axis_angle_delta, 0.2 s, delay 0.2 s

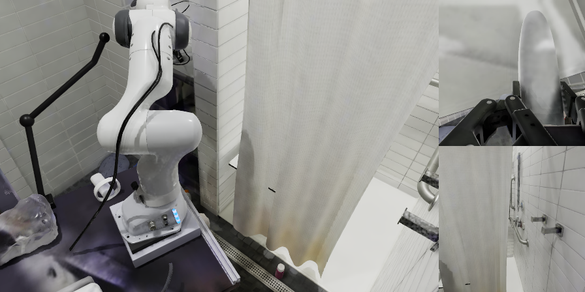R 391 708 538, 47 4 -88, 3 -100 -3, 42. Camera -172 -637 1370, 36 62 -70, 86 -50 0

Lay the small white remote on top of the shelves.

position: 4.9 3.1 0.1; rotation: 0.06 -0.54 0.84 9.7; gripper: 0.2
